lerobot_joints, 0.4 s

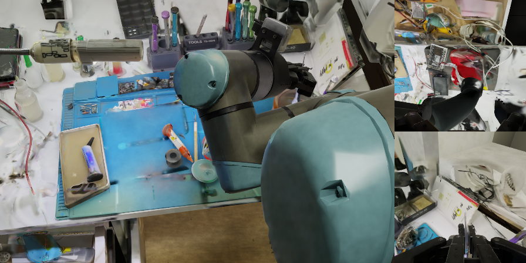R joints 101 -65 115 -173 -136 -136, 612 -239 143, 50 -63 -59, -75 -66 8, 8. L joints 110 -114 106 -110 -100 18, 371 522 416, 48 -1 -88, 1 100 -1, 87. Camera -7 -3 845, 59 -5 -80, -13 -99 -4
{"right_j1.pos": 101.2, "right_j2.pos": -65.1, "right_j3.pos": 115.3, "right_j4.pos": -173.0, "right_j5.pos": -135.7, "right_j6.pos": -136.0, "right_grip.pos": 9, "left_j1.pos": 109.5, "left_j2.pos": -114.3, "left_j3.pos": 106.5, "left_j4.pos": -109.6, "left_j5.pos": -100.1, "left_j6.pos": 17.9, "left_grip.pos": 99}

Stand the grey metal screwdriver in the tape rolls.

{"right_j1.pos": 101.2, "right_j2.pos": -62.3, "right_j3.pos": 115.9, "right_j4.pos": -176.6, "right_j5.pos": -135.7, "right_j6.pos": -136.0, "right_grip.pos": 0, "left_j1.pos": 109.5, "left_j2.pos": -114.3, "left_j3.pos": 106.5, "left_j4.pos": -109.6, "left_j5.pos": -100.1, "left_j6.pos": 17.9, "left_grip.pos": 99}
